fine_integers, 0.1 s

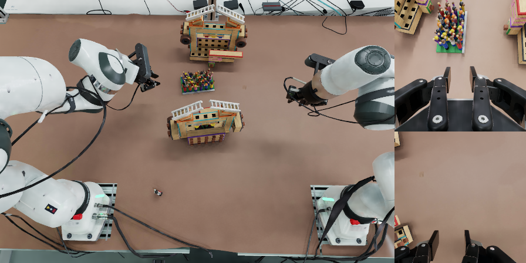R 342 -295 253, 21 8 -97, -26 -96 -14, 40. L 468 240 189, 22 -52 -83, -97 -21 -13, 31. Camera -49 58 1044, 33 1 -95, 1 -100 -1
34232,-29508,25340,-29856,4190,-2936,4025,46808,23971,18919,21283,-17762,7623,3099

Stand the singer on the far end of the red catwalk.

32451,-25382,25627,-30592,2944,-3097,4011,45636,28500,20218,20857,-20113,6603,3104
